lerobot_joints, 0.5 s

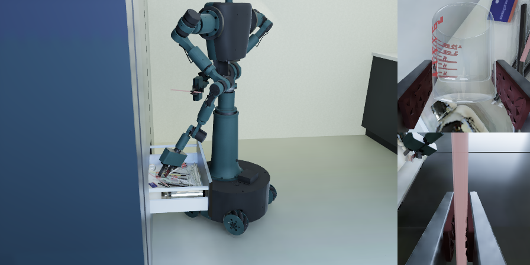R joints 123 -125 131 52 32 -109 -22, 305 1 419, -28 96 0, -1 0 100, 5. L joints -43 -95 94 -75 82 30 -65, 118 519 105, 33 42 -85, -4 -89 -45, 41. Base. Camera -986 1767 943, 54 -77 -34, -82 -57 0
{"right_j1.pos": 123.5, "right_j2.pos": -124.8, "right_j3.pos": 131.4, "right_j4.pos": 52.0, "right_j5.pos": 32.3, "right_j6.pos": -109.4, "right_j7.pos": -21.8, "right_grip.pos": 6, "left_j1.pos": -42.7, "left_j2.pos": -94.8, "left_j3.pos": 93.7, "left_j4.pos": -75.2, "left_j5.pos": 81.7, "left_j6.pos": 30.1, "left_j7.pos": -64.8, "left_grip.pos": 48, "forward.pos": 0.0, "left.pos": 0.0, "turn_left.pos": 0.0}

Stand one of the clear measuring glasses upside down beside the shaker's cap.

{"right_j1.pos": 123.5, "right_j2.pos": -124.8, "right_j3.pos": 131.4, "right_j4.pos": 52.0, "right_j5.pos": 32.3, "right_j6.pos": -109.4, "right_j7.pos": -21.8, "right_grip.pos": 3, "left_j1.pos": -44.5, "left_j2.pos": -86.3, "left_j3.pos": 102.1, "left_j4.pos": -70.7, "left_j5.pos": 74.3, "left_j6.pos": 41.1, "left_j7.pos": -15.4, "left_grip.pos": 41, "forward.pos": 0.0, "left.pos": 0.0, "turn_left.pos": 0.0}
